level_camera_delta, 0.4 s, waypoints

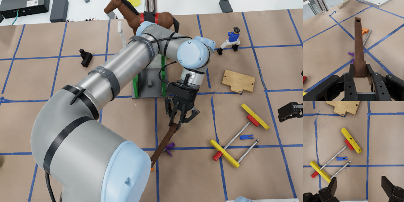R 404 582 189, 0 100 0, 100 0 2, 87. L 51 713 214, -31 63 -71, -83 18 52, 27. Camera 791, -5 91 40, 100 5 0

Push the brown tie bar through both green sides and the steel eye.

R500500500500500500501 L390464533513441507473
